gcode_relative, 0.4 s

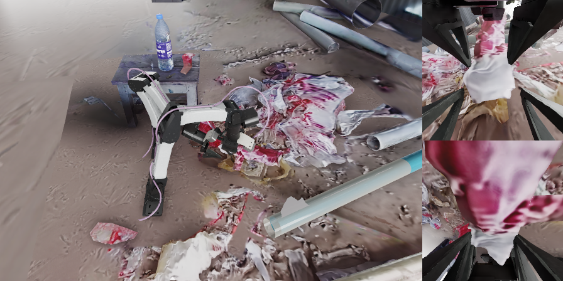R 350 -26 180, 6 25 -97, -40 -88 -25, 65. L 304 -1 151, 88 -32 -34, -42 -87 -26, 89. Camera 214 -970 1075, 3 74 -67, 100 -5 -1

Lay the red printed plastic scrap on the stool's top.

T1 G91 G1 X0.0 Y0.0 Z0.0 A0.0 B0.0 C0.0 S54.4
T2 G91 G1 X11.1 Y-4.3 Z1.4 A0.3 B-0.1 C-0.1 S89.4
